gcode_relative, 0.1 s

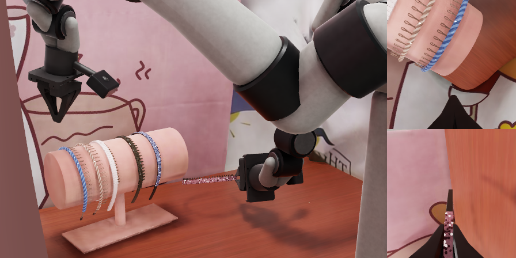R 473 -105 73, 91 -18 -36, -34 17 -93, 7. L 537 294 277, 20 6 -98, -51 86 -5, 0. Camera -387 682 567, 76 -58 -31, -61 -80 0

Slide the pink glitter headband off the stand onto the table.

T1 G91 G1 X0.2 Y-2.3 Z-5.8 A-3.2 B-0.5 C1.9 S0.0
T2 G91 G1 X0.1 Y0.1 Z0.4
